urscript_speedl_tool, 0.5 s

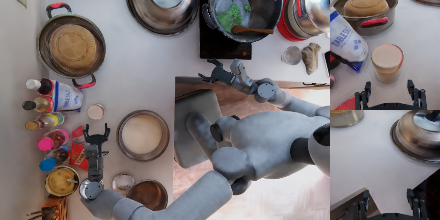R 345 768 136, -72 52 45, 53 0 85, 69. L -129 839 -123, -3 48 88, 100 0 3, 70. Camera 898, 20 98 -6, 98 -20 0

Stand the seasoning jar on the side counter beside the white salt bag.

speedl(in_tool([0.000, 0.000, 0.000, 0.00, 0.00, 0.00]), a=5) # right
rq_move(0) # right
speedl(in_tool([0.000, 0.001, -0.003, 0.00, 0.00, 0.00]), a=5) # left
rq_move(0) # left
